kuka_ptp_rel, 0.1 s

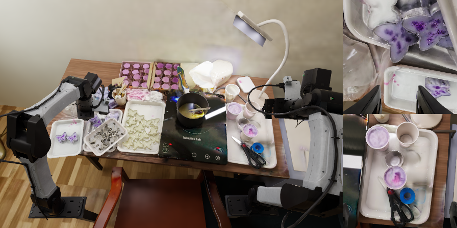R joints -13 77 98 -83 -6 -11, 278 -445 301, 47 -1 -88, -2 -100 0, 98. L joints -17 115 96 -71 -17 59, 381 332 96, 9 28 -96, -96 -22 -15, 35. Camera -119 -38 916, 53 -3 -85, -1 -100 3

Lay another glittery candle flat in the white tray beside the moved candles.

L: PTP_REL {A1 -0.43, A2 0.95, A3 0.28, A4 0.35, A5 -0.53, A6 1.10}
L: GRIP(36.4)
